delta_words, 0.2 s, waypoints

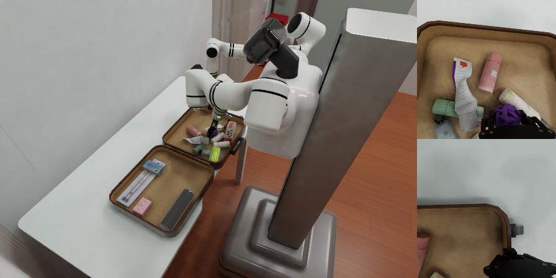R 13 843 1067, 0 100 1, 47 0 88, 6. L 21 841 883, -17 95 28, 45 -18 87, 49. Camera 894, 0 71 70, 100 0 0

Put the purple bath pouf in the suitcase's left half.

R close 6 L up 8 near 2 tipaway 0 close 16
